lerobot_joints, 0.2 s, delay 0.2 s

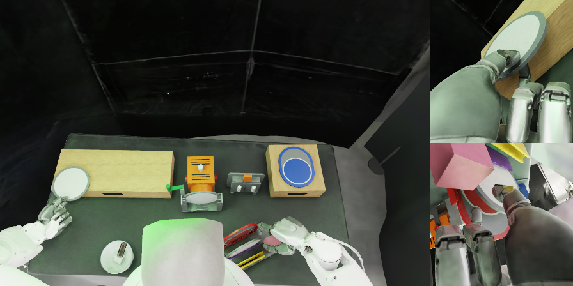R joints -55 -70 119 121 -117 -4 26, 269 -226 132, -1 47 -88, -92 -36 -18, 31, tips -49 -75 198, -46 -114 198, -26 -78 97, -6 -80 91, 13 -87 80. L joints 104 -68 -81 76 70 25 1, 404 506 82, 88 -47 0, 0 0 -100, 4, tips -39 89 189, -40 101 189, -25 78 97, -4 81 92, 15 85 82. Camera 48 -43 1220, 48 0 -88, 4 -100 2
{"right_j1.pos": -55.4, "right_j2.pos": -70.3, "right_j3.pos": 118.8, "right_j4.pos": 121.4, "right_j5.pos": -116.6, "right_j6.pos": -4.0, "right_j7.pos": 25.6, "right_grip.pos": 33, "right_thumb_x.pos": -48.5, "right_thumb_y.pos": -74.5, "right_thumb_z.pos": 198.3, "right_index_x.pos": -46.0, "right_index_y.pos": -114.3, "right_index_z.pos": 197.9, "right_middle_x.pos": -25.6, "right_middle_y.pos": -77.5, "right_middle_z.pos": 96.6, "right_ring_x.pos": -5.6, "right_ring_y.pos": -80.4, "right_ring_z.pos": 90.5, "right_little_x.pos": 12.9, "right_little_y.pos": -86.5, "right_little_z.pos": 80.4, "left_j1.pos": 104.0, "left_j2.pos": -68.5, "left_j3.pos": -80.6, "left_j4.pos": 76.4, "left_j5.pos": 70.3, "left_j6.pos": 25.3, "left_j7.pos": 0.5, "left_grip.pos": 4, "left_thumb_x.pos": -39.2, "left_thumb_y.pos": 89.5, "left_thumb_z.pos": 189.0, "left_index_x.pos": -40.2, "left_index_y.pos": 100.7, "left_index_z.pos": 189.1, "left_middle_x.pos": -24.7, "left_middle_y.pos": 78.4, "left_middle_z.pos": 97.3, "left_ring_x.pos": -3.8, "left_ring_y.pos": 80.6, "left_ring_z.pos": 92.5, "left_little_x.pos": 14.8, "left_little_y.pos": 85.5, "left_little_z.pos": 81.8}

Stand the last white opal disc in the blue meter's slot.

{"right_j1.pos": -55.4, "right_j2.pos": -70.3, "right_j3.pos": 118.8, "right_j4.pos": 121.4, "right_j5.pos": -116.6, "right_j6.pos": -4.0, "right_j7.pos": 25.6, "right_grip.pos": 35, "right_thumb_x.pos": -48.4, "right_thumb_y.pos": -75.1, "right_thumb_z.pos": 198.2, "right_index_x.pos": -45.8, "right_index_y.pos": -113.8, "right_index_z.pos": 197.7, "right_middle_x.pos": -25.6, "right_middle_y.pos": -77.5, "right_middle_z.pos": 96.6, "right_ring_x.pos": -5.6, "right_ring_y.pos": -80.4, "right_ring_z.pos": 90.5, "right_little_x.pos": 12.9, "right_little_y.pos": -86.5, "right_little_z.pos": 80.4, "left_j1.pos": 109.6, "left_j2.pos": -70.6, "left_j3.pos": -83.2, "left_j4.pos": 78.5, "left_j5.pos": 68.3, "left_j6.pos": 23.4, "left_j7.pos": -0.4, "left_grip.pos": 0, "left_thumb_x.pos": -39.2, "left_thumb_y.pos": 89.5, "left_thumb_z.pos": 189.0, "left_index_x.pos": -40.2, "left_index_y.pos": 100.6, "left_index_z.pos": 189.1, "left_middle_x.pos": -24.7, "left_middle_y.pos": 78.4, "left_middle_z.pos": 97.3, "left_ring_x.pos": -3.8, "left_ring_y.pos": 80.6, "left_ring_z.pos": 92.5, "left_little_x.pos": 14.8, "left_little_y.pos": 85.5, "left_little_z.pos": 81.8}
